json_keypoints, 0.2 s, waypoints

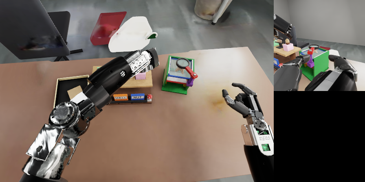R 343 -402 204, 91 42 0, 42 -91 0, 43, tips 15 17 150, 2 81 147, -6 34 78, -21 38 75, -39 42 75. L 503 -93 180, 54 22 -82, 37 -93 0, 41, tips -46 14 140, -33 76 137, -20 31 71, -5 35 68, 12 40 69. Camera 134 -23 667, 46 -6 -89, -12 -99 0
{"right": {"points": [234.3, -452.1, 204.7, 330.0, -373.1, 204.5, 356.5, -430.5, 204.4], "thumb": [14.5, 16.9, 149.7], "index": [1.5, 80.5, 146.6], "middle": [-6.2, 33.9, 78.5], "ring": [-21.4, 38.1, 74.9], "little": [-38.7, 42.2, 75.1]}, "left": {"points": [438.3, -118.5, 277.5, 513.9, -121.0, 179.5, 491.5, -64.1, 179.8], "thumb": [-45.5, 13.7, 140.4], "index": [-33.3, 76.2, 137.0], "middle": [-20.2, 31.1, 71.4], "ring": [-4.8, 34.9, 68.0], "little": [12.2, 39.5, 69.2]}}

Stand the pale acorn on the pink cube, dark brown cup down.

{"right": {"points": [234.3, -452.0, 204.6, 328.6, -369.8, 204.3, 358.0, -433.6, 204.3], "thumb": [14.5, 17.0, 149.7], "index": [1.5, 79.8, 146.5], "middle": [-6.2, 33.8, 78.6]}, "left": {"points": [415.3, -96.6, 309.2, 498.2, -109.1, 216.9, 469.4, -48.1, 207.9], "thumb": [-45.5, 13.9, 140.4], "index": [-33.3, 76.0, 137.0], "middle": [-20.2, 31.1, 71.3], "little": [12.1, 39.6, 69.1]}}
